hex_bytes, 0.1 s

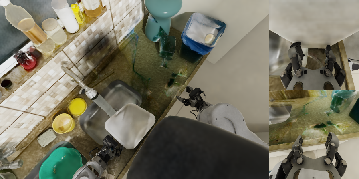R 297 809 269, -64 31 70, 73 0 68, 83. L -83 813 -7, 53 48 70, 79 0 -61, 76. Camera 869, 0 94 34, 100 0 0

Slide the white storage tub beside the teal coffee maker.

8008008008008008004C384B7F988D8008008005FA
